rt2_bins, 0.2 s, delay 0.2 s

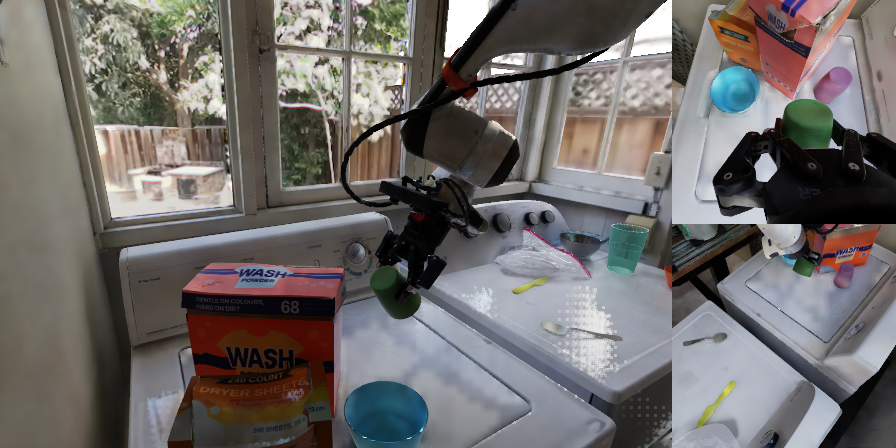R 543 124 156, -2 56 -83, 99 12 6, 65. Camera 34 437 465, 88 -36 -30, -38 -93 1

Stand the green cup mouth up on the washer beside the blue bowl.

0 112 122 123 109 125 131 180
